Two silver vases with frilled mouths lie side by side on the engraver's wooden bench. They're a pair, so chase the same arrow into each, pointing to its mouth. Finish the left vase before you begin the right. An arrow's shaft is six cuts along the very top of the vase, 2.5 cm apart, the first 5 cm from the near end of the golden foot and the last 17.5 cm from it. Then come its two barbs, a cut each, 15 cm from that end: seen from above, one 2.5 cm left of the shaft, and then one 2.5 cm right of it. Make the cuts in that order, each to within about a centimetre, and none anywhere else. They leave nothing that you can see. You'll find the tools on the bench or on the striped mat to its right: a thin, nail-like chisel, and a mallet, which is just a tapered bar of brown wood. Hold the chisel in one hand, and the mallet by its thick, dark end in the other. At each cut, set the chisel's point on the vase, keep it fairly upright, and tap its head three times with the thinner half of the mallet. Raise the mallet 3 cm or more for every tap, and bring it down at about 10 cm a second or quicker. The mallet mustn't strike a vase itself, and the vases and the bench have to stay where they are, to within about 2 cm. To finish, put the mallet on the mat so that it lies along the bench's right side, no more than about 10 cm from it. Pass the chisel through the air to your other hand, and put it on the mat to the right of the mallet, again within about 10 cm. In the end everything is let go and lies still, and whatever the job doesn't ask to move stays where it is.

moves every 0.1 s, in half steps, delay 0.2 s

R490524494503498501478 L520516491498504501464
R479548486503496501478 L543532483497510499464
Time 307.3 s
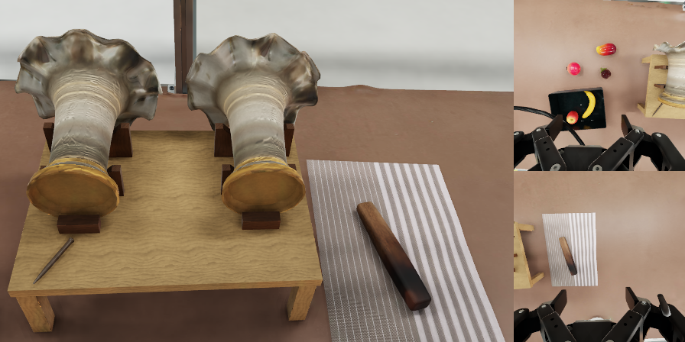C547 R630584395502600493600498506089e630532282 L366576369499600502599500515090e368530252

R467572481505494502478 L564546475496514500465
R459582470507494501494 L576554468496516500482
R458582461508494502500 L579554462496518500500
R469556460508496502500 L558536464500512500500
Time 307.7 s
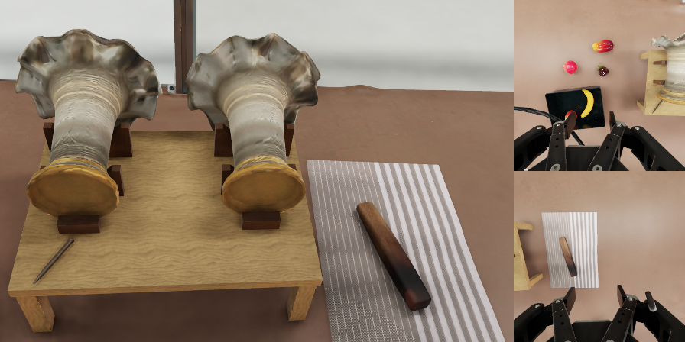C547 R627593395502600493600499509067e630532281 L373582368499600499600501510054e369530251

R471554459510496501500 L556534461500512500500
R469556460511496503500 L557534458500512500500
R463568461511496503500 L566540455499514498500
R470554466508498502500 L554532461499512498500
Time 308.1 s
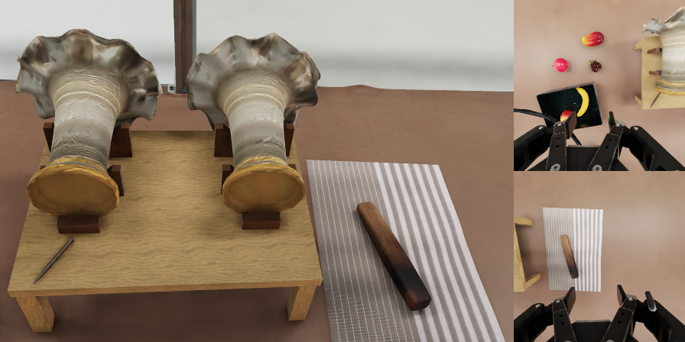C547 R623603392502600496599499512067e630531276 L383589365498600497600502502054e370530250

R467556465508498502500 L557534462499512498500
R466558466509498504500 L560536460499512498500
R461568466511498503500 L568542458499514498500
R468550470509500504500 L555532463501510497500
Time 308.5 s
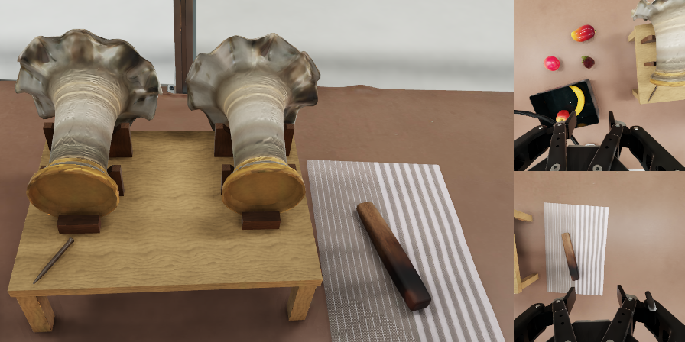C547 R618614389502600498599499516067e630530272 L391596361497600495600503496054e372529248

R466554466509500504500 L557534462499512498500
R464556467509500504500 L559536461498512496500
R460564465510498506500 L568542458498514496500
R467548468509500504500 L554530466499510498500
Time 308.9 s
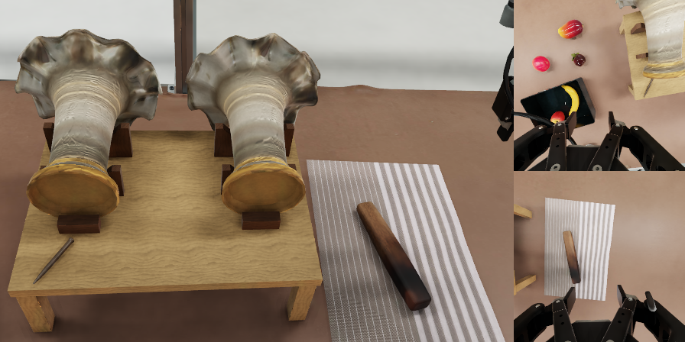C547 R614624386501600500598499518067e630530270 L400603357496600493599503488054e373529247

R464552467510500506500 L556534465499512498500
R462554468510500506500 L561536465498512496500
R459564466510498506500 L569544463496514497500
R465548469508500507500 L554534470498510496500
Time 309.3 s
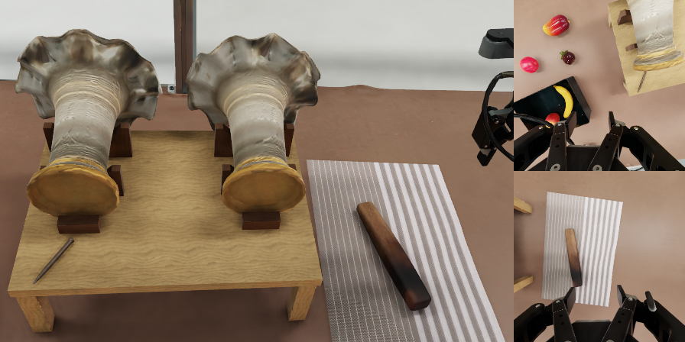C547 R610634383501600503598498521067e629530269 L409609353496600491598503481054e374529247

R465550469508500507500 L557538471496512497500
R461554471508500507500 L561544474496512497500
R456564469508500507500 L569554472495514498500
R463550474507500505500 L557544480496510497500
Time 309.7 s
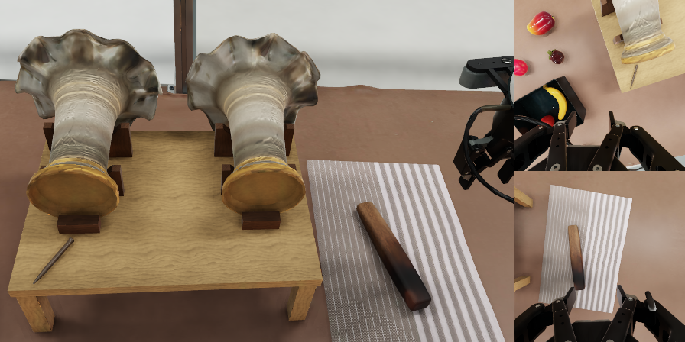C547 R606644380500600506597498524067e629530269 L417615349495599490597503475054e375529247

R462556475506500506500 L559550479496510497500
R461562478508500507500 L559554479496508497500
R456574478508500507500 L566562475495508498500
R463560482506502506500 L555548479496504497500
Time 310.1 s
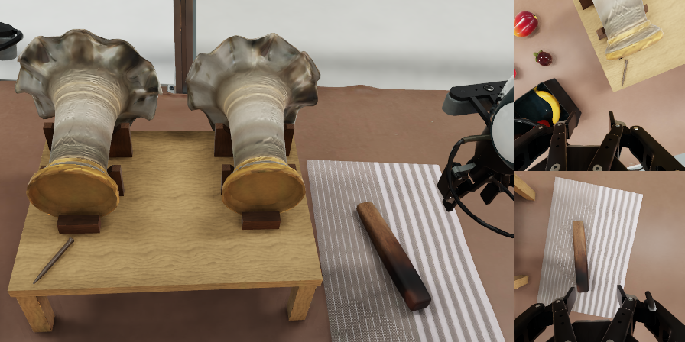C547 R601652376499600509596498527067e628530269 L425623346494599489595502467054e376530249

R463562482504502507500 L555550479496504497500
R465558485506500506500 L550548482496506497500
R465556485506500506500 L550548482496506497500
R466554484505502504500 L545544482497504499500
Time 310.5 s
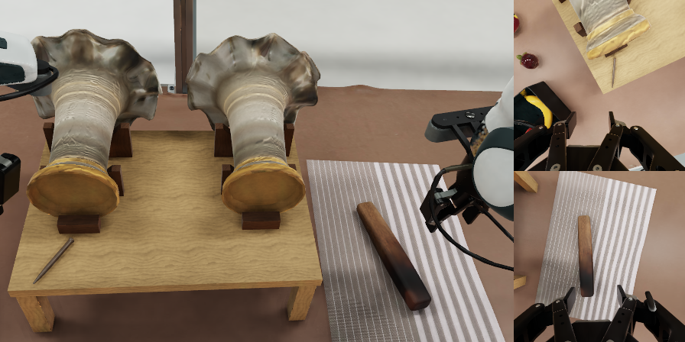C547 R597662373498599511596499530067e627531272 L433631342494599487593501463054e378530252

R470544487505502504500 L540536485497504499500
R475536491505502504500 L533530489
R480528493 L526522493498502501500
R484522495 L522518495
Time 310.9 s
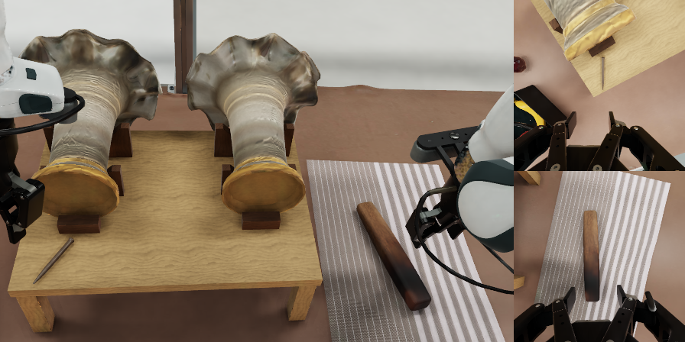C547 R593670371497599513595499531067e625531276 L438637340494599486591500459054e379531255

R484520495 L518516495
R484518495 L519514497501500502500
R484518495504502503500 L517514498
R485518494 L517516498501502502500
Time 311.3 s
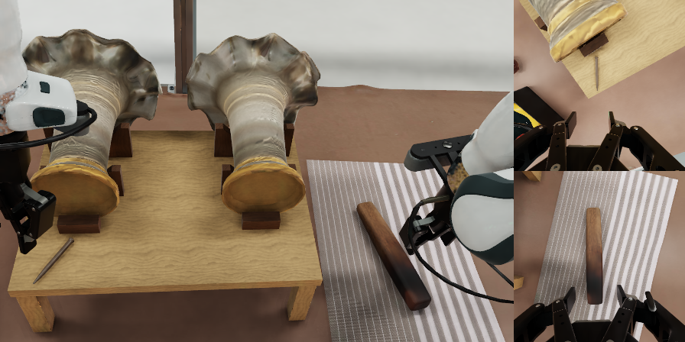C547 R592673371496599513595500531067e624532279 L441639339494599485591499458054e380532257

R488514495 L513512500
R492510498 L509508500
R493504499 L505504502
R493502499 L502502504
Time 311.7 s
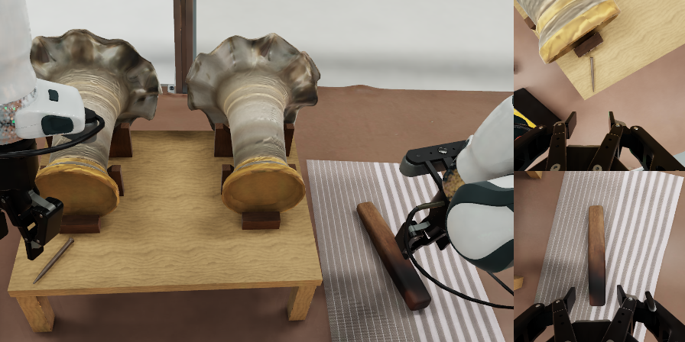C547 R591675370496599513595500532067e624532280 L442641338494599484590499457054e380532258

R493500499 L502500504
R493500499 L502500504
R495502498
hold
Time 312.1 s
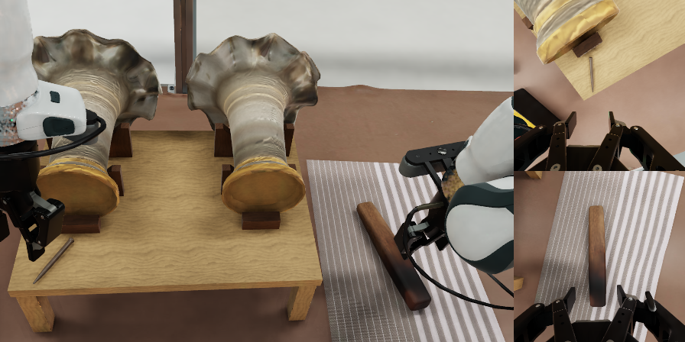C547 R590675370495599514595500531067e624532280 L443641338494599484590499457054e380532258

hold
hold
hold
hold
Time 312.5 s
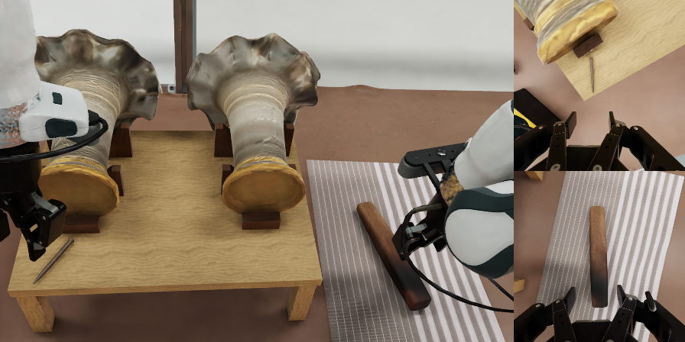C547 R590675370495599514595500530067e623532281 L443641338493599485590500457054e380532259

R503522501 L505512513
R503546501 L511524524500498500500
R504576500 L516538534
R506596499 L520548541499496498500
R506578503 L518538533
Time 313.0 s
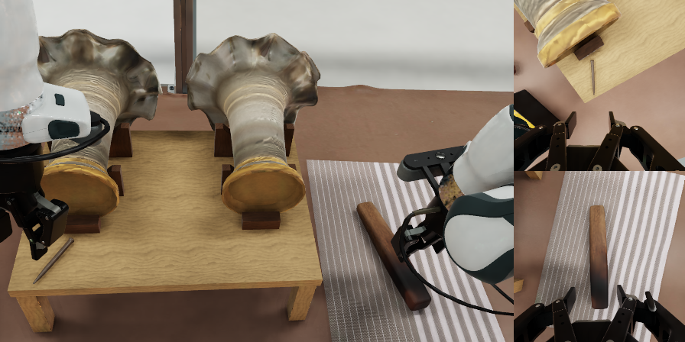C547 R589679370495599515595500530067e623534284 L443644340493599486591501458054e381533261

R507580505 L515542533
R507576510 L512540530
R505556513 L509530525
R503546514 L506536519
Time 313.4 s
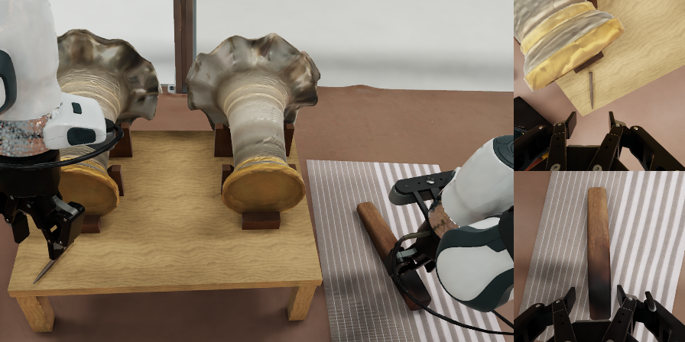C547 R590693368495599515595501530067e620538294 L446652345493599486591500459054e383536268

R501534518 L504538516
R501524518 L500534513
R502514517 L500534509
R502508517 L499530507
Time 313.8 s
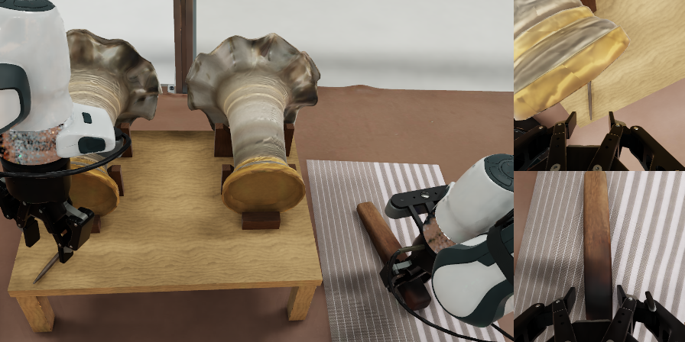C547 R590698368495599514595501530067e619540299 L447657347494599485591500459054e384538272

R504502516 L498526505
R504500516 L497522504
R504500516 L495518503
R504502516 L495514503
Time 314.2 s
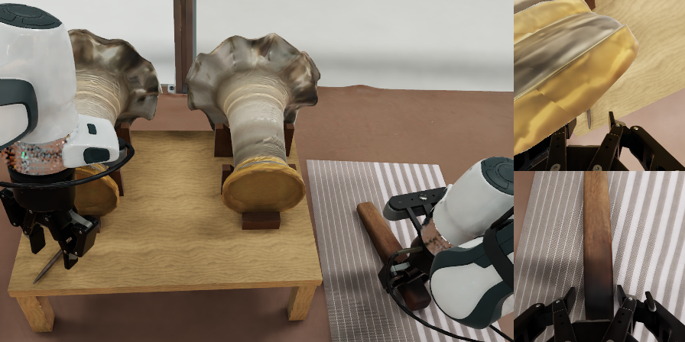C547 R590699368495599514595501530067e618541301 L447662348494599485591499459054e384539275

R503502514 L494514501
R502504508 L494516501
R501504502 L493514499
L493510499
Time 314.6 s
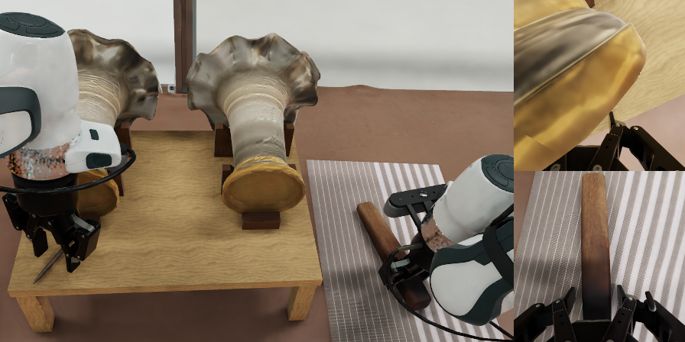C547 R590698370495599515595500530067e618542301 L448664348494599485591499459054e385540277

L493504499
L492500498
L493498499
L493498499
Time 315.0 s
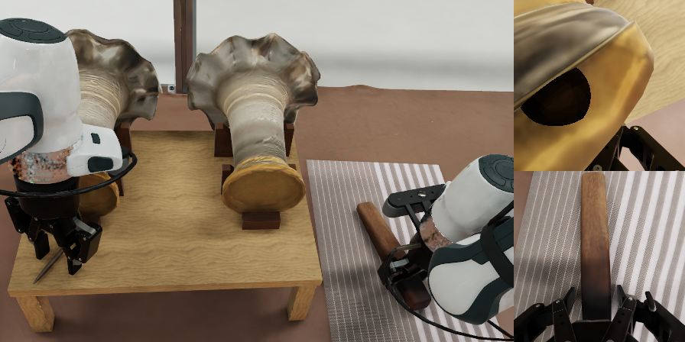C547 R590699370495599515595500531067e618542302 L448665348494599485591499459054e385540278

L492498498
L494498497
L494496497
L495496496
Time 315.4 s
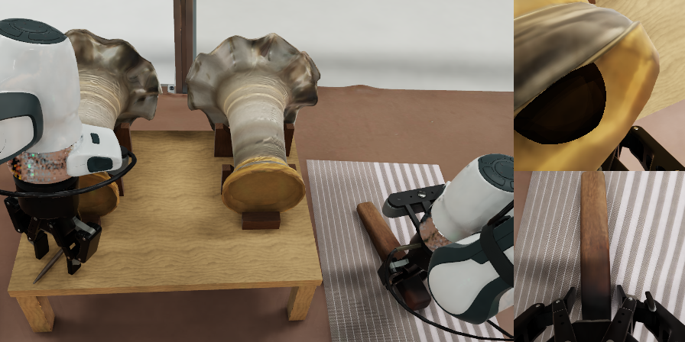C547 R590699370495599514595500530067e618542302 L447666348494599485591500459054e385540277

L495496496
L495496496
L495496496
L496496497
L499496498
hold
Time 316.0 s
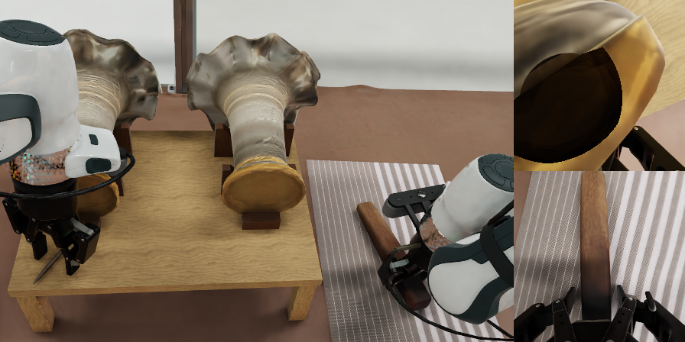C547 R590699370495599514595500530067e618542302 L447666348493599485591500459054e385540277

hold
hold
hold
hold
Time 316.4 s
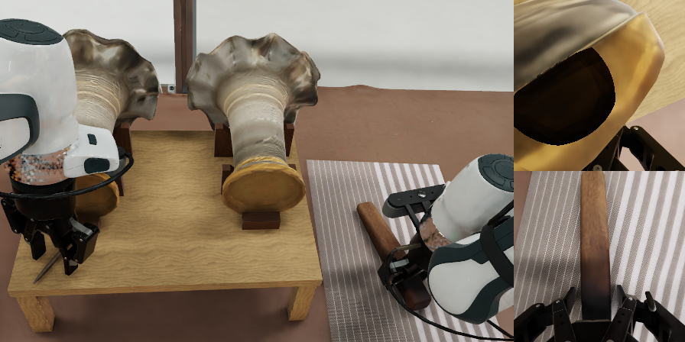C547 R590699370495599514595500530067e618542302 L447665348493599486591500459054e385540276

hold
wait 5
R501500497500500500460 L501500502500498500460
R501500497500500500460 L501500502500498500460
R501500497500500500460 L501500502500498500460
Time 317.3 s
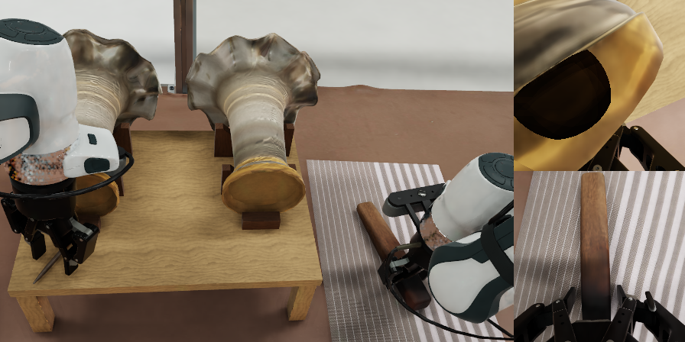C547 R590699370495599514595500530067e618542301 L447665348493599486591500459053e385540276

R501500497500500500460 L503500501500500500464
R501500497500500500460 L502504499500500500480
R501500497500500500460 L502504499500500500488
R501500497500500500460 L502504499500500500494
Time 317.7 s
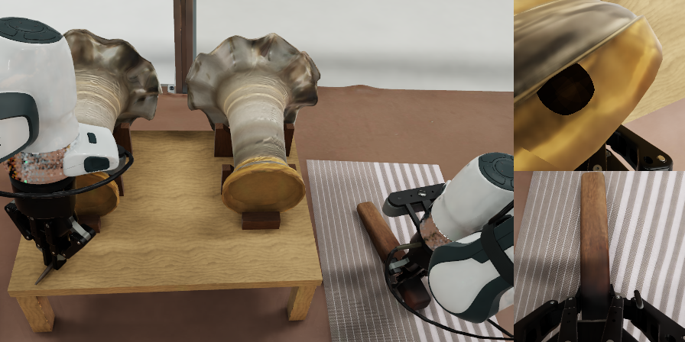C547 R590699370495599514595500530042e618542301 L447665348493599486591500459007e385540276

L500504500500500500494
L500504500500500500494
hold
hold
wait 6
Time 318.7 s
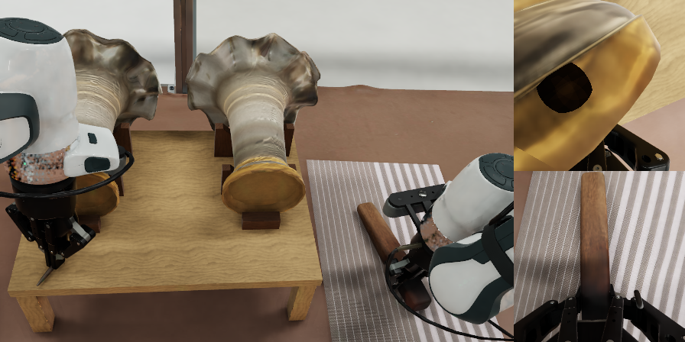C547 R590699369496599514595500530042e619541300 L447665348493599486591500459007e385540276

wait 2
R499472503499500507490 L501478497
R498444501500498512490 L501454493
R499398503498496522490 L501420490502502495494
R505360504496494527490 L502388487504504491494
R504334503498492530490 L501368486511510483494
R499322498498492530490 L496364484516518475494
